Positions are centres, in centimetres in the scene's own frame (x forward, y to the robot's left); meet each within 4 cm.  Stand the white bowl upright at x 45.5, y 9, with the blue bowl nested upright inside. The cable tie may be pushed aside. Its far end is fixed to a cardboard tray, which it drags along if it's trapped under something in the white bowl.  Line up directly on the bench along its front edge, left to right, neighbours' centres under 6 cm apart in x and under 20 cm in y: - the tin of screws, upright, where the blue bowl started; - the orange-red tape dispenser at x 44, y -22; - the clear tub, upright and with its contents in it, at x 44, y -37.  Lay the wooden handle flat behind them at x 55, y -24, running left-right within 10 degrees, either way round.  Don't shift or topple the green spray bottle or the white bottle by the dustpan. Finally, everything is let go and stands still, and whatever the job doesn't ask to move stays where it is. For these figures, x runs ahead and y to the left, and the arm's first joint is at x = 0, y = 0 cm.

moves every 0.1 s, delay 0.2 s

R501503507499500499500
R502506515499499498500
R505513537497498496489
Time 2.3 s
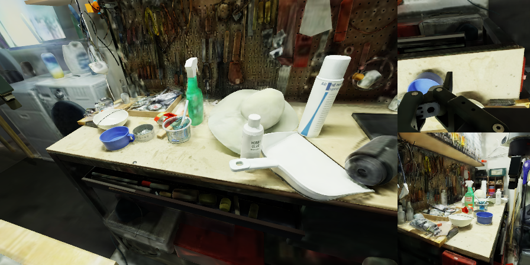C533 R366540352503599510408499539088e345459229

R508519556495498493489
R511525575492497491481
R514530587490498490490
R514534595489498491482
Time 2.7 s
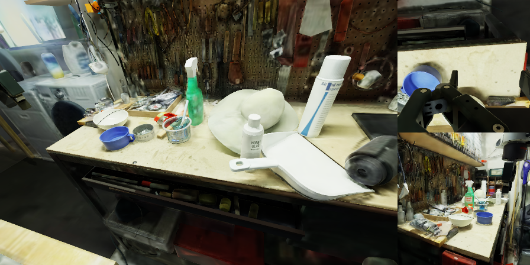C533 R366543360507599510407503537076e346455238

R514536600489498491490
R513536601489498492482
R512535600490498492490
R511531590492499493487
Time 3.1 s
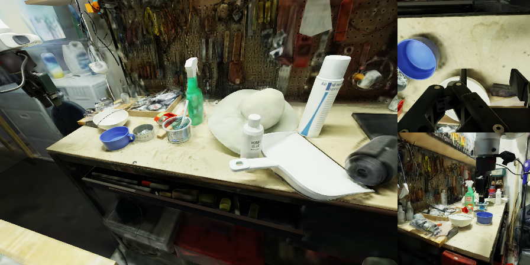C533 R370551382518598501407517532055e351446269

R510527578492500493494
R509518558493501495493
R507510543495501496500
R504503527497501497500
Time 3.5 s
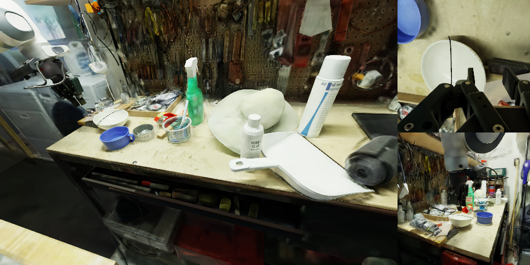C533 R373561406525597495407525527040e360449298

R502497515498501497500
R501495508498501497500
R501494504498501497500
R501495503499501497500
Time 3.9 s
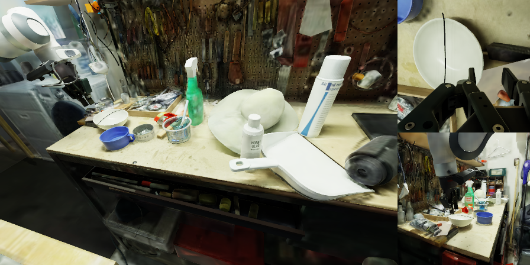C533 R374564414526596493407527526038e363453309

R502496502499502498500
R501497502
R501499502
hold
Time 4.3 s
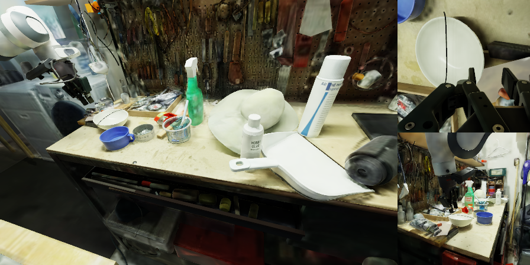C533 R374563414527596492408529527038e363453309

hold
hold
hold
hold
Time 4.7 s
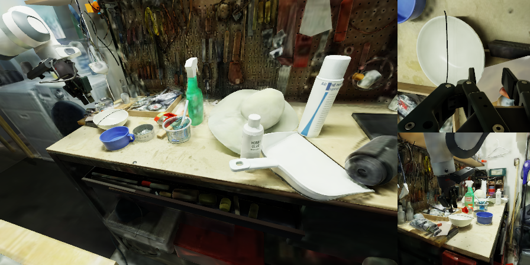C533 R374563415528596492408529528038e363454310

hold
R502506499501499501500
R504513500501500503500
R508528499502500504500
R512543499503499505500
R513546499503499505500
R512543498502499503500
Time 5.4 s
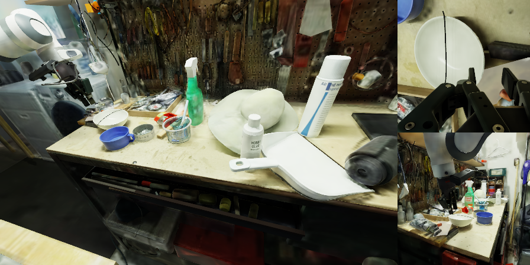C533 R375567415526596491408528528038e364455312

R509532498502499502500
R507523499503499501500
R504513500503499501500
R504507500503500501500
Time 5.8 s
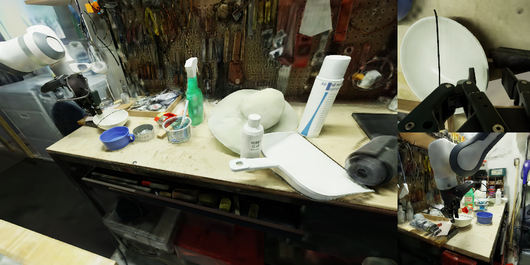C533 R378578414524597491407526528038e367457315

R503504500503500501500
R503503500503500501500
R503503500503500501500
R503503500503500501500
R503502499
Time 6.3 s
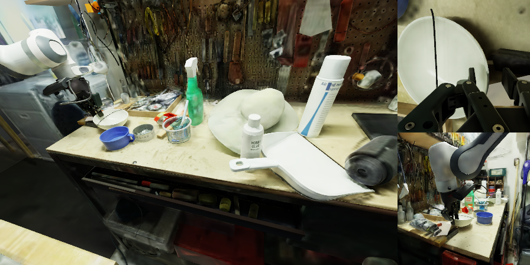C533 R378580414524597491407526527038e367458316

R502501498
R501499498
R500498498
R500497498
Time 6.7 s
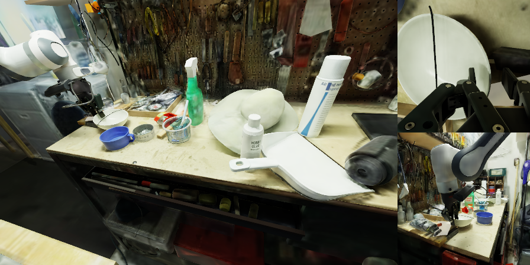C533 R379581415523597493407524528038e367458316

R500497498
R500497498
R500498499
hold
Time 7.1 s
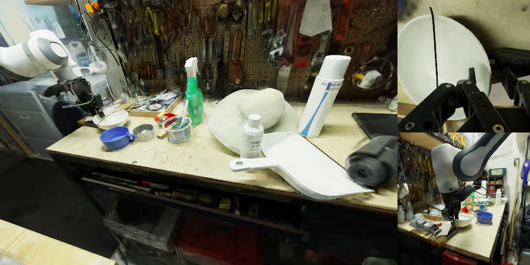C533 R379581414523597493407524528038e367457316

hold
hold
hold
R500501500500500500462
R500500500500500500462
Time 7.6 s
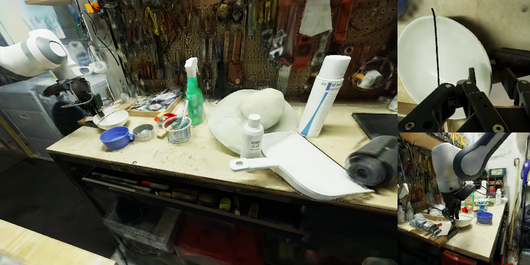C533 R379580414524597493407524528038e367457315

R500500500500500500466
R500500501500500500476
R500500501500500500486
R500500500500500500495
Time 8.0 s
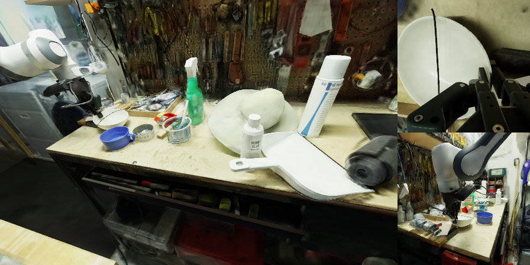C533 R379580414524597493407525528010e367457315

R499493499500500500495
R498486498500500500495
R490479490
R481473481500500498495
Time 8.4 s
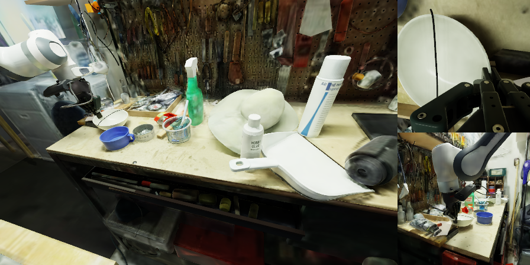C533 R379580414524597493407525528005e367457315

R463478465498499496495
R448484453497500494495
R438490444496501493495
R437493442496501492495
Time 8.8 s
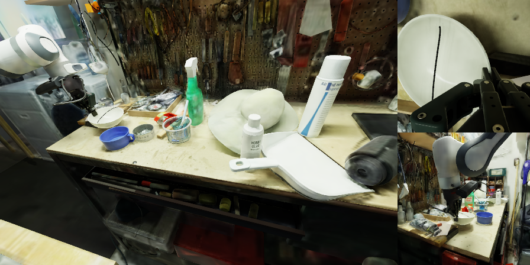C533 R374576410525597494407526527005e364454311

R449497449496501493495
R460501457497501493495
R479510472498502495495
R492518484498502496495
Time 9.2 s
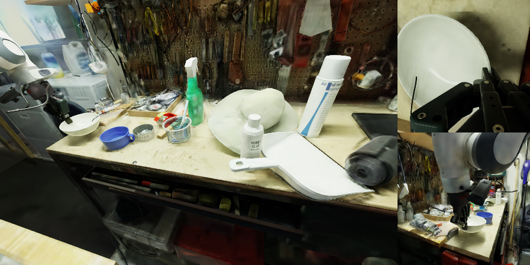C533 R353577395531595492409532526005e357451304

R502517494499501497495
R504515501
R502511505
R501506506
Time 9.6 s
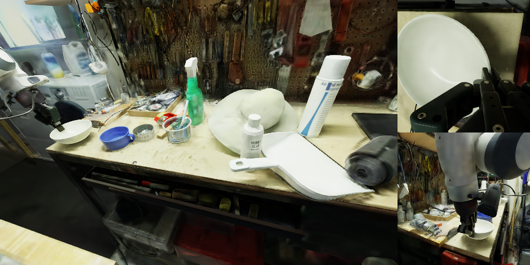C533 R351581390533594490410535526005e356450303

R501503506
R501501506
R501501506
R501501506
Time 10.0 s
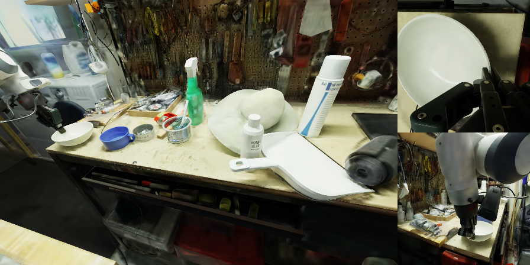C533 R351583390533594489410535526005e356451305

R500501505
R500501505
R499500504
R499500503
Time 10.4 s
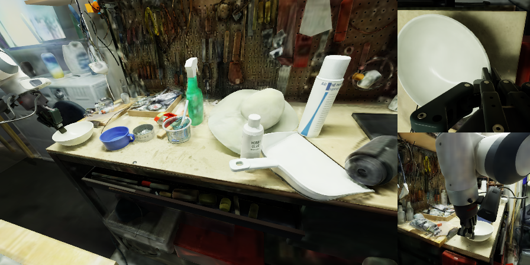C533 R351583391534593490410536526005e356451305

hold
hold
hold
hold
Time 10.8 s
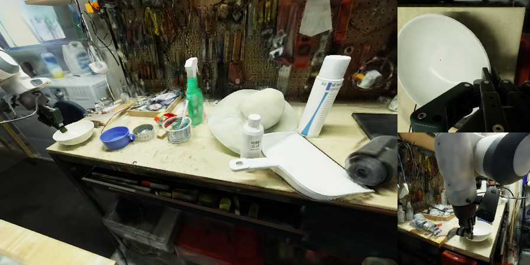C533 R351583391534594490410535526005e356451306

hold
R500500499499501499533
R500500499499501499533
R497492499499500499531
R495484499499500499521
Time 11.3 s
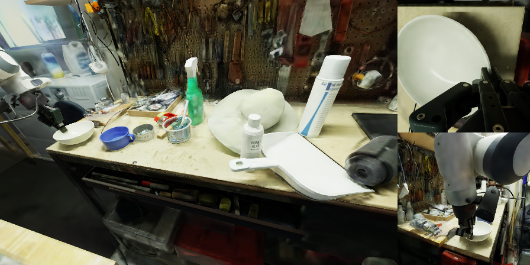C533 R351583392534594491410535527012e356451306

R494467499499500500511
R493452498500500501500
R513453491500500504500
R534458483501499507500
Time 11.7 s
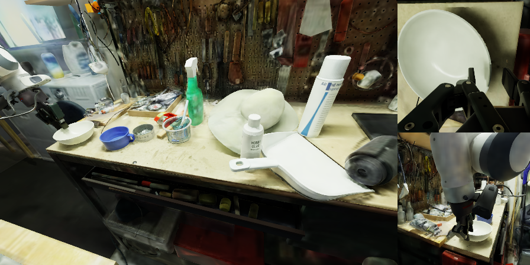C533 R351579394535593490411536527039e356451305

R561472474501499510500
R581484468502499511500
R588492466503498513500
R587496466505498513500
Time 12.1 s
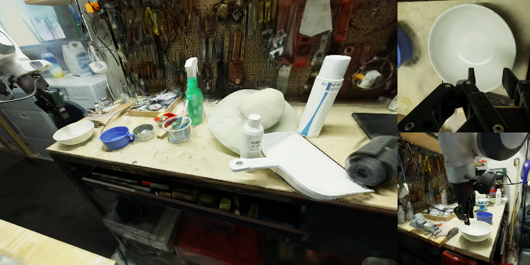C533 R361568392530595490410532529039e356448296

R574497469505498512500
R562497473505497511500
R540497480505497509500
R524497486505497507500
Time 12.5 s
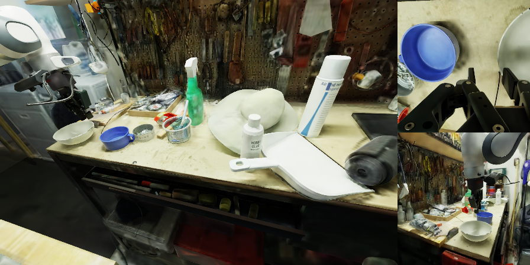C533 R390567385520598491407522530039e359446287

R508498491504498505500
R499498494504498503500
R495498495504498503500
R494498495504498503500
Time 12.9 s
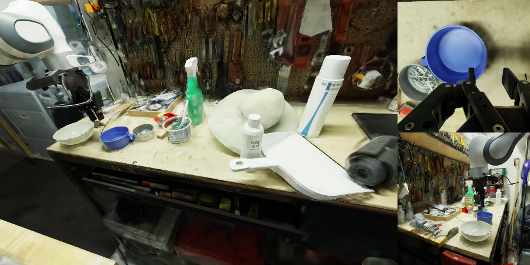C533 R400567381516598493406517529039e361446285

R494498495503498503500
R495498495503498502500
R496498496503498502500
R498498496
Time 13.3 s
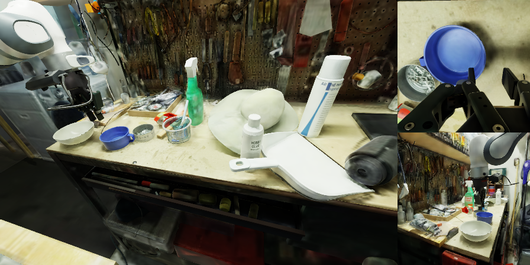C533 R399567381514599494405516529039e360445284

R499499497
hold
hold
R500501502
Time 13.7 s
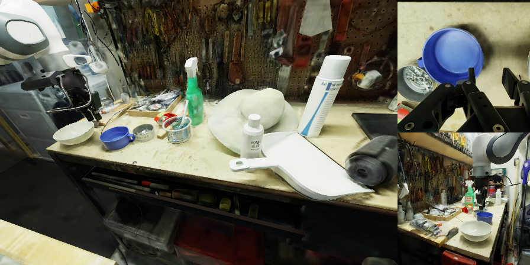C533 R398566380513599496405514528039e359445282

R501501502
R501501502
R501501502
R501501502
R501501502
R501501502
R501508502
R502515502
R504530501
R506542500
R506544498
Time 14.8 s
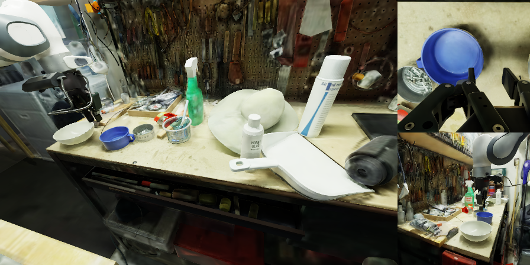C533 R399569380513599497405513528039e360445284

R507540498
R506530498
R505521499499501497500
R503512499500501497500
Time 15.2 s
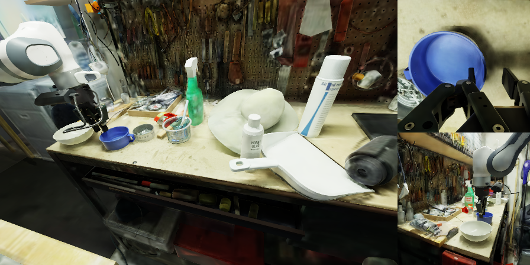C533 R400579380511599497404511527039e363446290

R502505499500502497500
R502502499500502497500
R502500499500501497500
R502500499500501497500
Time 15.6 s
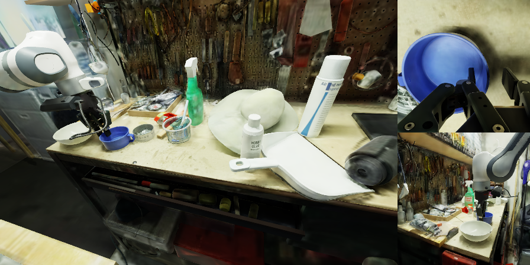C533 R400584380511599496404512527039e365447293

R502500499500501497500
hold
hold
hold
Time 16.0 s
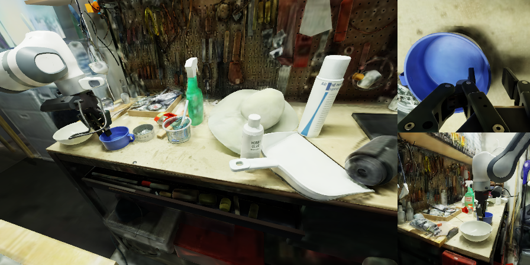C533 R401583380513599496405513528039e365447293

hold
hold
hold
hold
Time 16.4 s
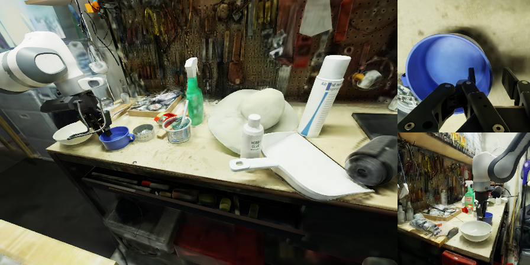C533 R401584380513599496405514528039e365447293

R499499500500500500462
R499499500500500500462
R499499500500500500465
R499499500500500500475
R500499500500500500486
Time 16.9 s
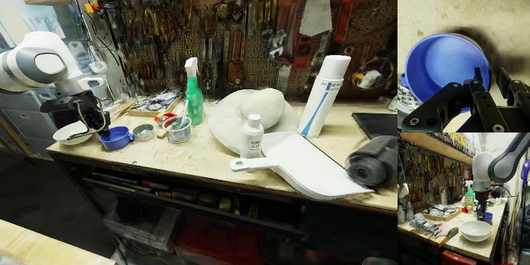C533 R401584380514599496405514528015e365447293

R500499499500500500495
R500491499500500500495
R500483499500500500495
R497462500
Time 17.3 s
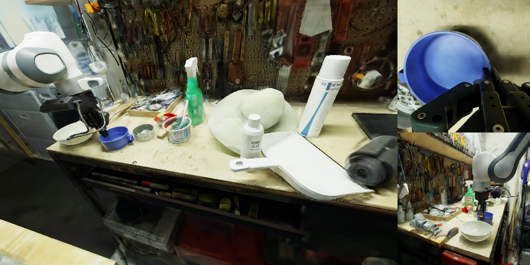C533 R401584380514599496405514528005e365447293

R493444499
R474443503
R455449506
R432468511498499502495
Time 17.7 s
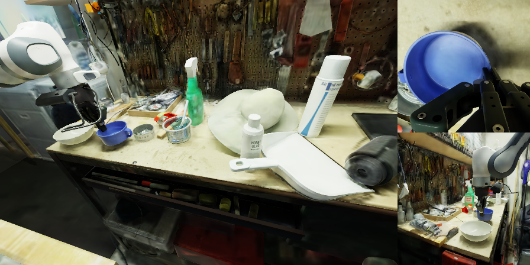C533 R400573381515599497406515529005e362446287

R417483513498500502495
R410493516497501503495
R409497517497501503495
R421502516497501503495
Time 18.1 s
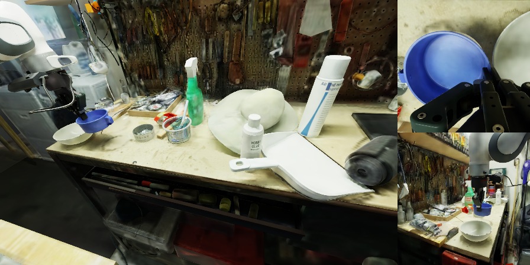C533 R378566385516599499405516528005e357445282

R432507516497501503495
R454522512496502503495
R472534509496502503495
R487534507496502502495
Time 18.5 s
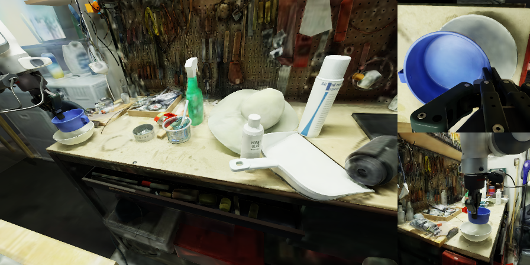C533 R358566388516599500405515527005e354445284

R495530508497501502495
R498522508
R499516509
R500509509
